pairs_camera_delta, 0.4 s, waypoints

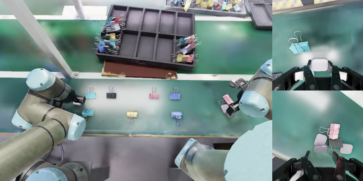R 478 93 740, 12 51 85, 87 -46 15, 65. L -302 54 788, 3 29 96, -98 -16 7, 48. Camera 777, 0 -43 -90

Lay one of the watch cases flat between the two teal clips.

R: position x=+0 y=+0 z=+0 | L: position x=+46 y=+3 z=+3 rotation rx=+1.1 ry=-3.1 rz=-7.4 grip=-39
